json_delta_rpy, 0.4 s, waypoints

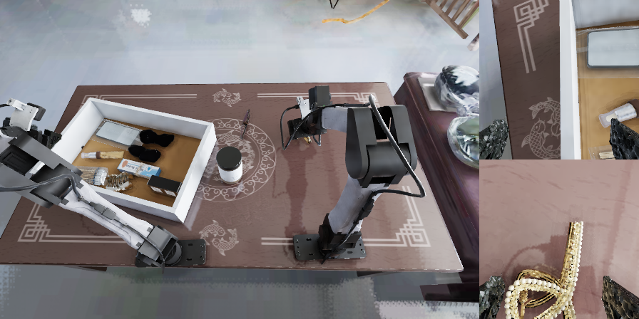R 412 -214 26, 48 8 -87, 17 -99 0, 79. L 355 628 151, 67 -5 -74, -31 -93 -21, 80. Camera -119 13 746, 50 1 -87, -4 -100 -3

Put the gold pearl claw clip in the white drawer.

{"right": {"position": {"x": -1.4, "y": 1.6, "z": -1.0}, "rotation": {"roll": 0.4, "pitch": 0.2, "yaw": 0.0}, "grip": 0.66}, "left": {"position": {"x": 0.3, "y": -0.2, "z": 0.2}}}
